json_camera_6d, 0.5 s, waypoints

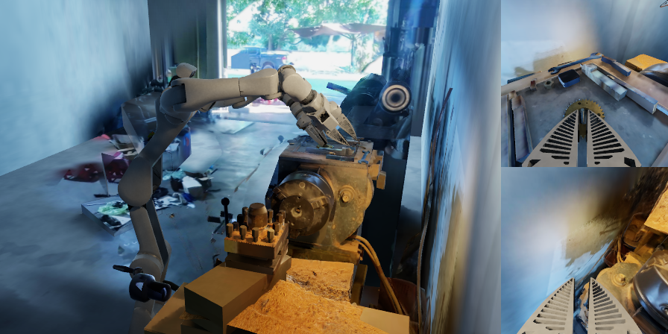R 345 -98 1537, 67 51 54, -71 66 27, 24. L 337 -114 2040, 49 78 -39, -78 20 -59, 13. Base. Camera 905, 0 -94 -34
{"right": {"position": [0.345, -0.098, 1.537], "rotation": [0.215, 0.559, -0.801, -0.706, 0.655, 0.268], "gripper": 0.024}, "left": {"position": [0.337, -0.114, 2.040], "rotation": [0.378, -0.599, -0.706, -0.784, 0.198, -0.588], "gripper": 0.013}, "base": [0.000, 0.000, 0.000]}

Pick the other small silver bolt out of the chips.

{"right": {"position": [0.345, -0.097, 1.537], "rotation": [0.222, 0.562, -0.796, -0.703, 0.659, 0.269], "gripper": 0.024}, "left": {"position": [0.327, -0.136, 2.043], "rotation": [0.406, -0.562, -0.720, -0.784, 0.191, -0.591], "gripper": 0.011}, "base": [0.000, 0.000, 0.000]}
